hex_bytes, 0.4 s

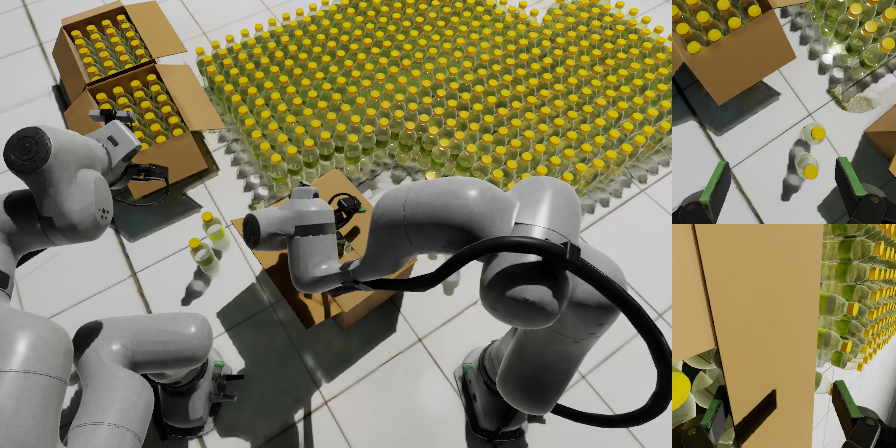R 36 933 514, 60 68 43, 54 -74 41, 91. L -432 751 531, 0 87 49, 100 1 -1, 91. Camera 1144, -1 88 48, 100 1 0

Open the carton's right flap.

7F8A7C6BF84A7FC800000757AE28126946D78FB000
